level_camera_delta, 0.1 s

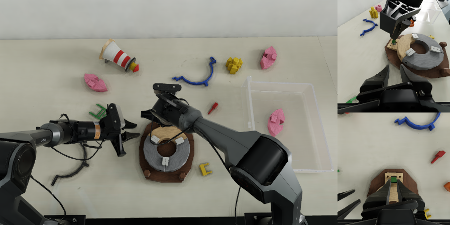R 0 764 329, 3 96 27, 100 -1 -7, 15. L -114 778 293, 73 64 25, 32 0 -95, 26. Camera 834, 0 91 42, 100 0 0

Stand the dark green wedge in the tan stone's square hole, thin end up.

R501507499500499499485 L500500500500500500501
